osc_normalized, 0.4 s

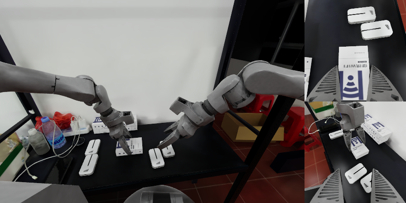R 175 -3 151, 20 58 -79, 95 -32 0, 89. L 245 179 31, 10 -31 -95, -99 -16 -5, 93. Base. Camera -241 27 557, 89 4 -46, 5 -100 -1

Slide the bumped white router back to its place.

[0.000, 0.000, 0.000, 0.000, 0.000, 0.000, -0.49, 0.000, 0.000, 0.000, 0.000, 0.000, 0.000, -0.73, 0.000, 0.000, 0.000]
